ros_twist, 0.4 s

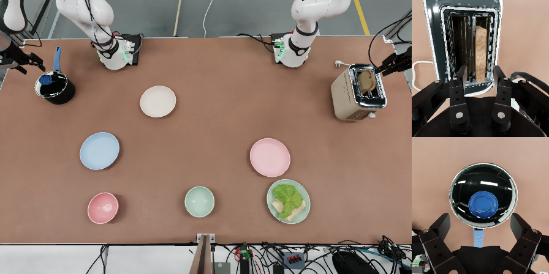R 214 -822 203, 0 2 -100, 14 -99 -2, 87. L 280 801 258, -3 -34 -94, -3 -94 34, 45. Camera 863 22 1042, -34 -1 -94, 0 100 -1

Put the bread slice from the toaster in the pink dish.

right_twist: {linear: {x: -0.001, y: -0.001, z: -0.032}, angular: {x: 0.00, y: 0.00, z: 0.00}}
right_gripper: {position: 0.087}
left_twist: {linear: {x: 0.000, y: -0.003, z: -0.010}, angular: {x: 0.00, y: 0.00, z: 0.00}}
left_gripper: {position: 0.044}
